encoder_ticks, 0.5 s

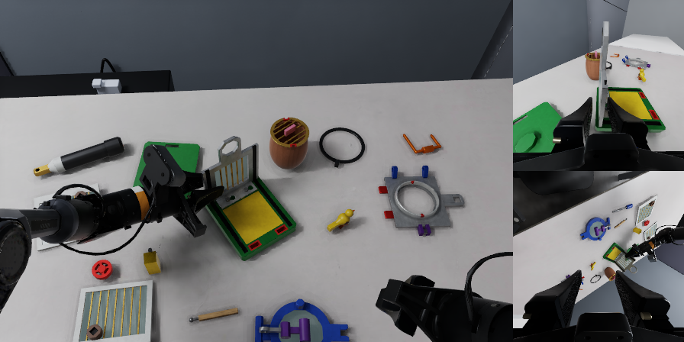R joints 64 43 -43 -13 63 -97, 140 -163 234, 47 29 -83, 30 83 46, 59. L joints -18 125 -61 67 -52 -32, 437 68 65, 48 -81 -35, -86 -51 0, 25. Camera -8 16 719, 59 -4 -81, -6 -100 0
2772,2542,1559,1903,2760,950,59,1847,3474,1355,2811,1452,1684,25

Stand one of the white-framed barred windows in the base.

2772,2542,1559,1903,2760,950,59,1886,3288,1547,2809,1557,1668,25
